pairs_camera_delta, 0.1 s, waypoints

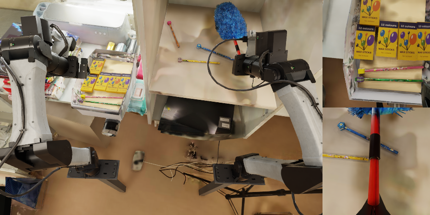R 282 -165 676, -5 -34 94, 100 -2 5, 0. L -313 -130 666, 2 0 100, 100 4 -2, 98. Camera 825, 2 -50 -87

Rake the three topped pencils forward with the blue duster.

R: position x=-4 y=-18 z=+25 rotation rx=+1.1 ry=-4.0 rz=-7.3 | L: position x=+0 y=+0 z=+0
